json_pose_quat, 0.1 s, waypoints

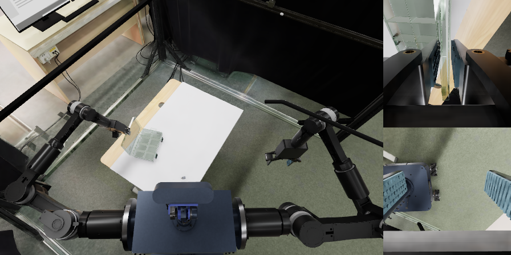R 275 -431 288, -1 1 -100, -4 -100 -1, 84. L 515 334 165, 26 -20 -94, 23 96 -13, 13. Camera -106 -17 1291, 50 -1 -87, -1 -100 1
{"right": {"position": [0.275, -0.431, 0.288], "rotation": [0.006, -1.000, 0.022, 0.005], "gripper": 0.084}, "left": {"position": [0.515, 0.334, 0.165], "rotation": [0.144, 0.107, 0.980, -0.084], "gripper": 0.013}}

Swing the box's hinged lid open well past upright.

{"right": {"position": [0.273, -0.431, 0.286]}, "left": {"position": [0.514, 0.326, 0.167], "rotation": [0.147, 0.112, 0.981, -0.057], "gripper": 0.009}}
